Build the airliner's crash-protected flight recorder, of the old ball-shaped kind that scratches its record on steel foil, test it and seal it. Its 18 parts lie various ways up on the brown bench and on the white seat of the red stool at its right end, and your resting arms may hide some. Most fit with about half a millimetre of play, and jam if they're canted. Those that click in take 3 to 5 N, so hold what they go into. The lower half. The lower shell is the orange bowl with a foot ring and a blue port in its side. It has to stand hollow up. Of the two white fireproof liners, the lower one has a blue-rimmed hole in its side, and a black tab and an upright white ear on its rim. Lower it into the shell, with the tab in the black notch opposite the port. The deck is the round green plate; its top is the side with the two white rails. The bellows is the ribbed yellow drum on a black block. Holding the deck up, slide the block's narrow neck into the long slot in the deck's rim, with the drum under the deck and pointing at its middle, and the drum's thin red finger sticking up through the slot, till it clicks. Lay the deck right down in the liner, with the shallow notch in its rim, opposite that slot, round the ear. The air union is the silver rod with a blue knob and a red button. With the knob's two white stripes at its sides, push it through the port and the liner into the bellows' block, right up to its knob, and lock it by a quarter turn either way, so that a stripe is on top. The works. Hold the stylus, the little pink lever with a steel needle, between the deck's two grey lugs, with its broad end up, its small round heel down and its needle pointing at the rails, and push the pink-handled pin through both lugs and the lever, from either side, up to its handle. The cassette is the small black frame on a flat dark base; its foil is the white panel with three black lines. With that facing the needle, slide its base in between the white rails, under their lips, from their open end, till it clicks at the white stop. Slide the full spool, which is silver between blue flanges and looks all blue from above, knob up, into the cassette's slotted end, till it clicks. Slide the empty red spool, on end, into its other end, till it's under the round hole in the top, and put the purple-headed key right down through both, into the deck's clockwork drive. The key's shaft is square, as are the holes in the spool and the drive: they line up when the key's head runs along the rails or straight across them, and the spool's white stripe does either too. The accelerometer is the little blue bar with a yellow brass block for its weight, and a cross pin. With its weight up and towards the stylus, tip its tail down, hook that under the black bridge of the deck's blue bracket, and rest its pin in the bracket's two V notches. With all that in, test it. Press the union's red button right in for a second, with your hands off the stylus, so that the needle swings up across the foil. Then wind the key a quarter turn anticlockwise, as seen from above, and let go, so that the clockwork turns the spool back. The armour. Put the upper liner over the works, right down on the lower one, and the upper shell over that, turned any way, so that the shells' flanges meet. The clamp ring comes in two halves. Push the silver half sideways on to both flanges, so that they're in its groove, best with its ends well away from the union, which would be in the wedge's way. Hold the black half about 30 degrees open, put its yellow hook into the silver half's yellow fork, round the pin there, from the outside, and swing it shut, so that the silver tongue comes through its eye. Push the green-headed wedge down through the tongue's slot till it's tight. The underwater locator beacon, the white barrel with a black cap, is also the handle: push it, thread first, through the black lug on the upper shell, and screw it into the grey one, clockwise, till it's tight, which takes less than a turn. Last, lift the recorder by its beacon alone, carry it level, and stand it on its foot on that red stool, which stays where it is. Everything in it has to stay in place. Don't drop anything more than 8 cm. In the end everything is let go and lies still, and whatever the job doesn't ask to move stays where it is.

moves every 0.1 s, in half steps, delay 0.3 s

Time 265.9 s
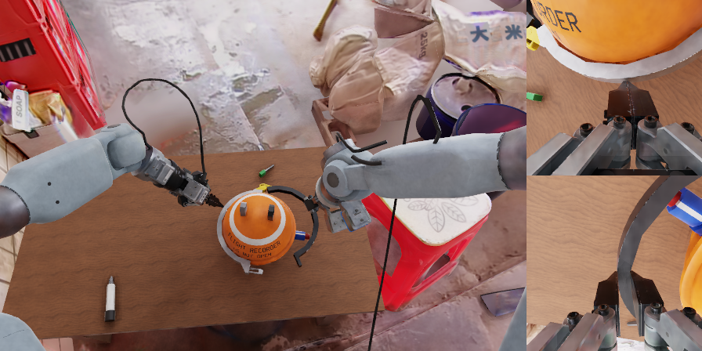C561 R532708344490596528409502459011e591568296 L471711345561579492451530418000e397603281

R503500492
R502500496e508504499
Re508506501
hold
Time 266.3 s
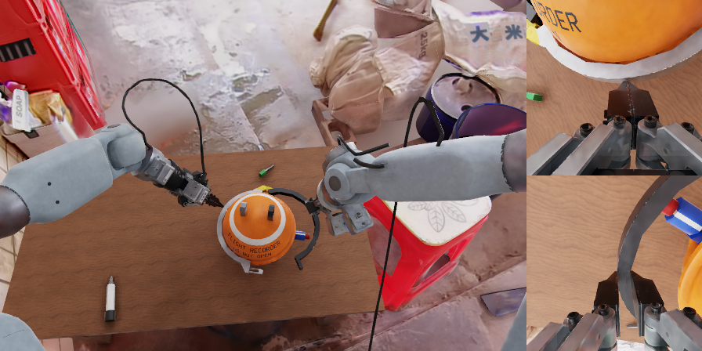C561 R532708343490596528409502459011e592568295 L471711345561579492451530418000e397603281

hold
hold
R495500489498508500490
R490500481498516500490
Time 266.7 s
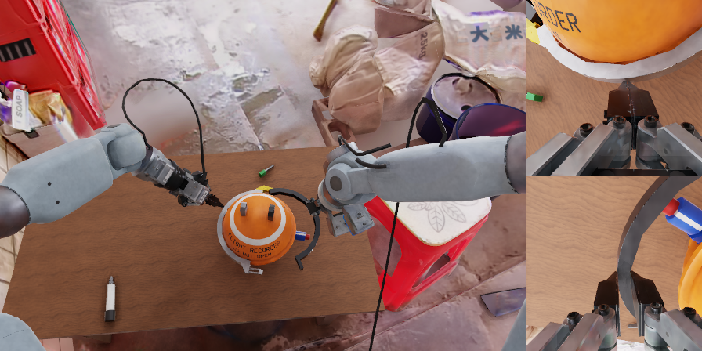C561 R532708343490596528409502460011e592568295 L471711345561579492451530418000e397603281

R483500476500522498490
R478500471500526498490
R478500471500524498490
R479500473500522500490e493512511
R480500479500518500490e496516512
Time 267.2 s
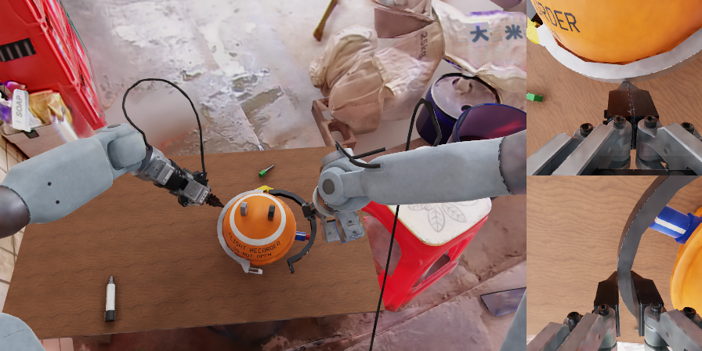C561 R530708338495596528403502476011e590568296 L471711345561579492451530418000e397603281

R480502481498514500490
R484502486500512500490
R484502486500512500490
R486502486500510500490
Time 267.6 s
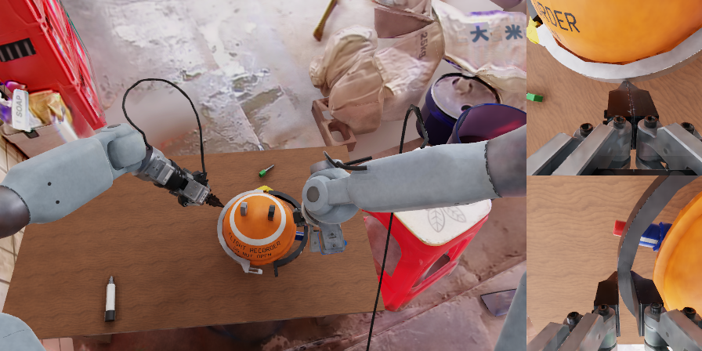C561 R527708334499596528400502490011e588569298 L471711345561579492451530418000e397603281

R485500488500508500490e501516510
R491500491e507516509
R489502491498506502490
R489500491500508500490
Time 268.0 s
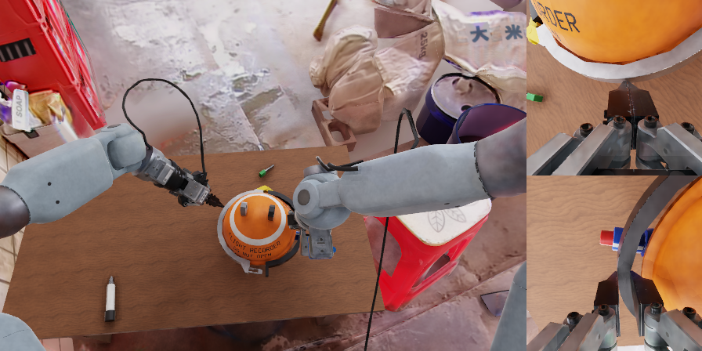C561 R524708332502596529400503498011e586570299 L471711345561579492451530418000e397603281

R491500493500506500490
R489502493500506500490e499512508
R487502492500508500490e501516510
R489502493
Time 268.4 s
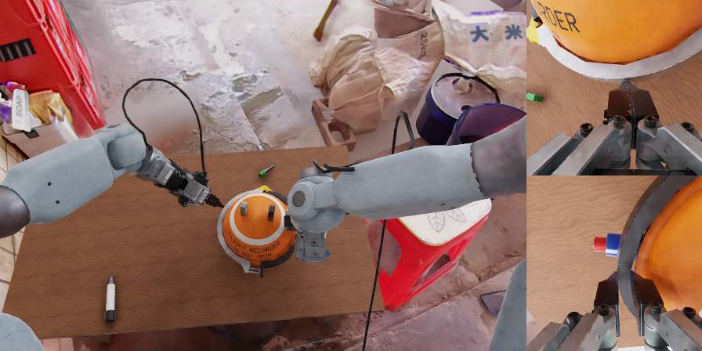C561 R523708331503596529400502503011e586572300 L471711345561579492451530418000e397603281

R495500495
R494500497
R494500497
R496500498
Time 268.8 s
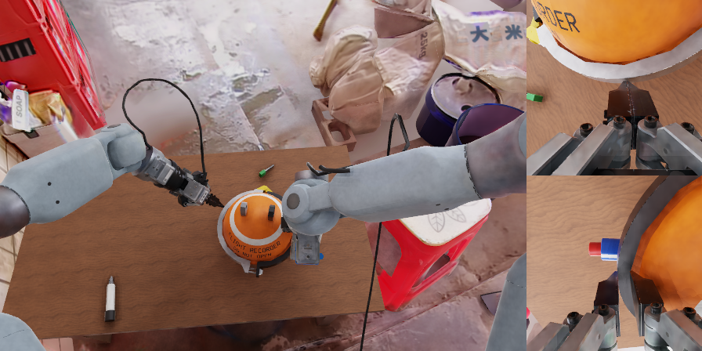C561 R522708330504596529400503506011e586574301 L471711345561579492451530418000e397603281

R496500498
R496500498
R496500498
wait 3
R500502500500500500514 L502500500498502500500
R500500500 L504498501498504500500
R500500500 L506498501500504500500
R496502499500500502495 L508496501500504498500e496518499
R496492499500498502493 L508496499e492522497
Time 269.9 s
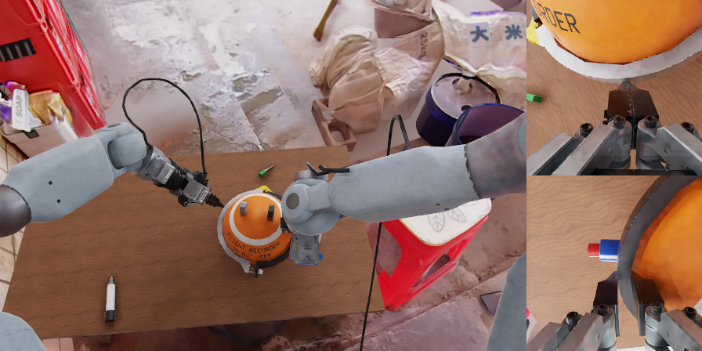C561 R522707330505596528400503507018e586574301 L471711345561579491450529418000e397604281

R498480500 L508496499
R504482502e517502496 L506496499
R507492507e512506500 L504496499
R512502502501506506500 L504498499
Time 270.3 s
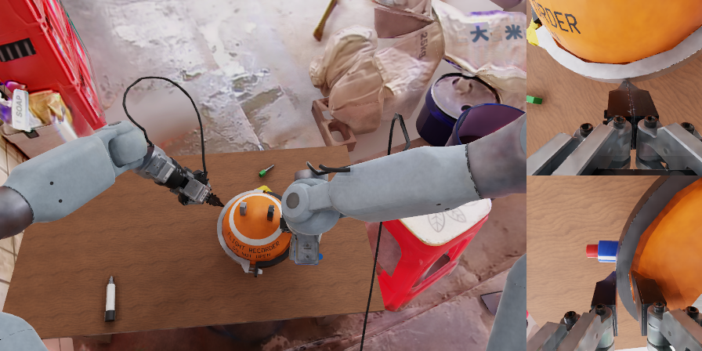C561 R521706329503596528400502506014e587574301 L471711345561579490449530419000e397606281

R518502500504508515500 L504498499
R529504498503512523500 L504498499
R533506494502516529500 L504498499e493518495
R531512498504514531486e610548458 Le491522493
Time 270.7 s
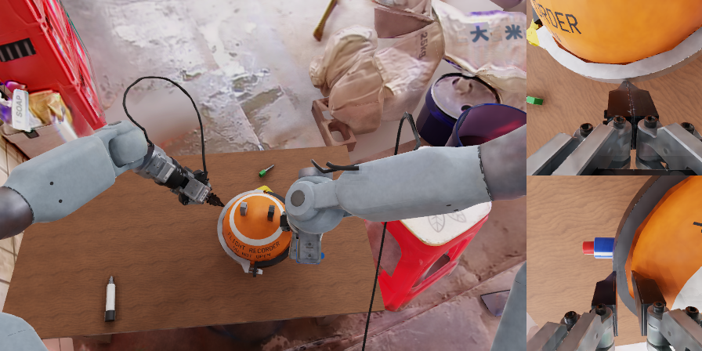C561 R521705329498596529400495508014e594575298 L471711345561579490449530419000e397607281

R525520495504508531486e604558457
R517526492503506527494
R513528492501504522500
R511518495500502512500
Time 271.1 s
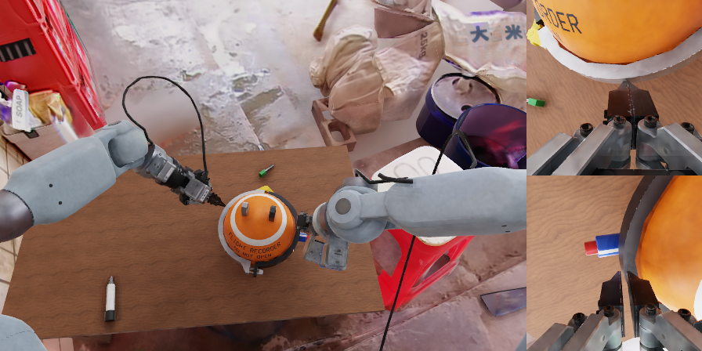C561 R524706330477591533406471515000e612582292 L472711345562578490449530419000e396608281

R506514497 Le491520493
R494506501502500502500 Le491522493
R494506503
R498504504
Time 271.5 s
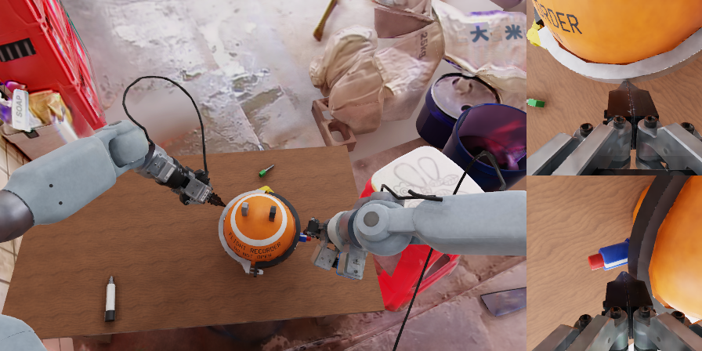C561 R525710328468588534410461517000e621589288 L472711345561579490448530420000e396609280

R495502505
R497502506
R497502506
R493500505 Le493518493
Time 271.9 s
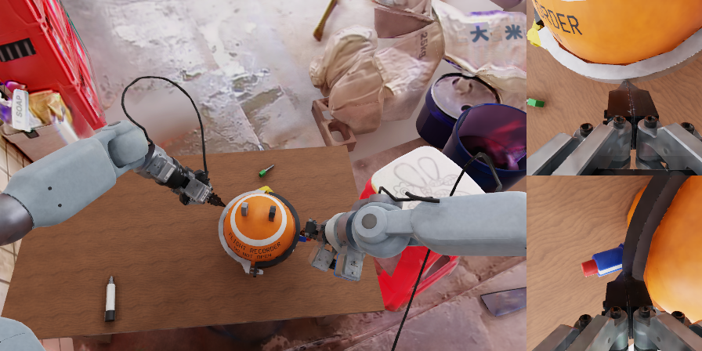C561 R523710328466588535410459516000e621590288 L472711345561578490449530419000e395611280

R493498505 Le495518495
R495498505e500506502
R496498503e502506500
R494496503
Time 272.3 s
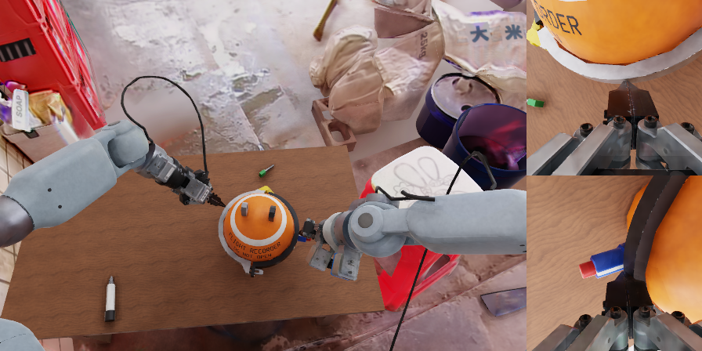C561 R523711329468588534410460517000e619590289 L472711345561578490449530419000e394612279

R496496503
R496494503
R496494503
R495496505
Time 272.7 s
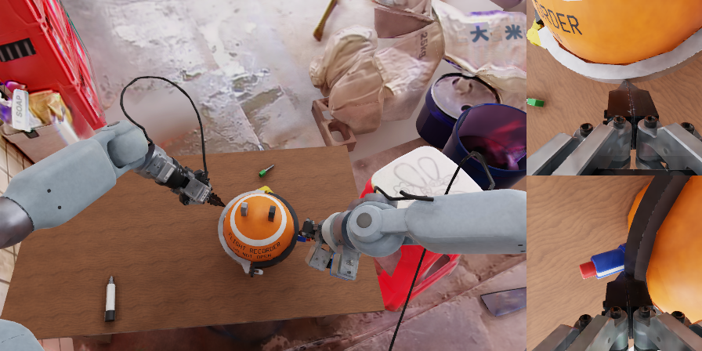C561 R522711329468588534410460517000e619590290 L472711345561578490449530419000e394613279

R496496503
R496494503
R496494503
R496494503
